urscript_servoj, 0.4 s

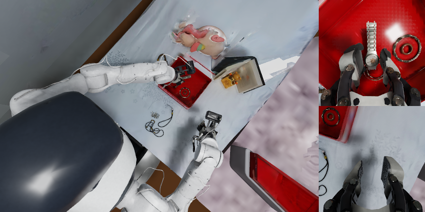R joints -91 -57 97 -122 -52 -7 74, 408 -291 153, 57 21 -79, 35 -94 0, 36. L joints 35 -85 -29 -57 47 6 -50, 547 -24 51, 43 -32 -85, -60 -80 0, 29. Camera 226 -116 1102, 10 8 -99, 64 -77 0
servoj([-1.5861, -0.9905, 1.6918, -2.1331, -0.9125, -0.1156, 1.2926]) # right
rq_move(179) # right
servoj([0.6137, -1.4866, -0.5063, -1.0031, 0.8151, 0.1102, -0.8696]) # left
rq_move(194) # left

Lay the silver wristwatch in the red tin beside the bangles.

rq_move(180) # right
servoj([0.5533, -1.6880, -0.5288, -0.6176, 0.8187, 0.1059, -0.7221]) # left
rq_move(255) # left
